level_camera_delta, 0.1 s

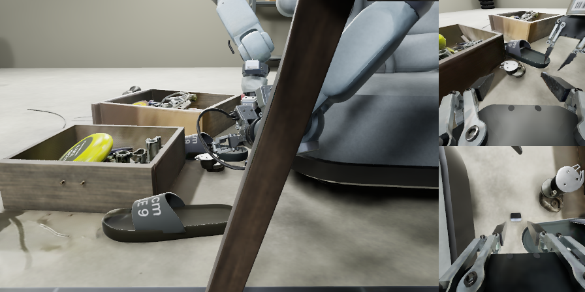R 89 326 999, -7 94 -33, -98 0 21, 45. L 18 283 877, -42 43 80, 88 0 47, 95. Camera 373, 0 30 95, 100 0 0

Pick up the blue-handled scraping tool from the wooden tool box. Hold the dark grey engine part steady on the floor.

R494461499499500501501 L500500500500500500501
